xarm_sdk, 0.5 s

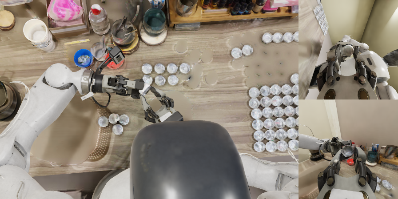R 335 42 227, 77 55 31, 60 -79 -9, 36. L 352 60 226, -13 -99 11, 8 10 99, 34. Camera 139 39 1342, 16 0 -99, -1 -100 0
right.set_servo_cartesian([335.3, 42.4, 227.1, -15.4, -71.0, -128.2])
right.set_gripper_position(254)
left.set_servo_cartesian([351.6, 60.3, 225.8, 83.5, 3.9, -7.8])
left.set_gripper_position(238)

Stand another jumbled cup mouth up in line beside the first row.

right.set_servo_cartesian([335.6, 42.5, 227.2, -15.6, -71.1, -127.9])
right.set_gripper_position(239)
left.set_servo_cartesian([351.8, 60.9, 226.3, 83.6, 3.9, -7.9])
left.set_gripper_position(298)
